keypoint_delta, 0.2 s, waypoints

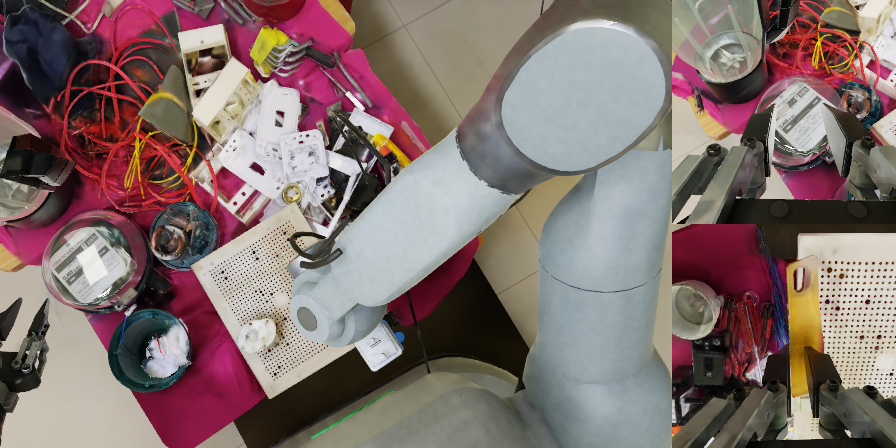R 17 957 40, 4 100 8, -83 8 -55, 11. L -380 818 13, 3 64 76, 100 0 -4, 33. Camera 1060, 0 99 14, 100 0 0

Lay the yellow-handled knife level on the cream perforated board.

R482522482489502493507500506 L500500500504500500495500500
